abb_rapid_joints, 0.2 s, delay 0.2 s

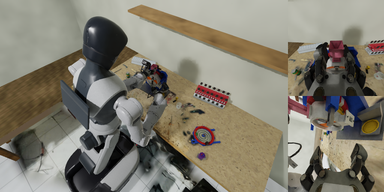R joints -81 -75 80 -106 -26 9 52, 458 -65 172, 58 70 -42, 17 -60 -78, 100. L joints 71 -99 -54 -98 107 39 -26, 546 37 328, 100 9 0, 9 -100 0, 47. Camera -269 -590 1164, 47 43 -77, 67 -74 0
T_ROB_R: MoveAbsJ [-80.9,-75.3,80.1,-105.8,-25.5,9.1,51.9], vmax, fine, tool0;
T_ROB_R: g_MoveTo 99.6;
T_ROB_L: MoveAbsJ [71.2,-98.5,-54.3,-97.7,107.2,38.6,-25.7], vmax, fine, tool0;
T_ROB_L: g_MoveTo 47.2;

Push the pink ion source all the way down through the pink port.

T_ROB_R: g_MoveTo 100.2;
T_ROB_L: MoveAbsJ [71.7,-98.5,-54.3,-96.6,106.4,39.0,-24.0], vmax, fine, tool0;
T_ROB_L: g_MoveTo 3.8;
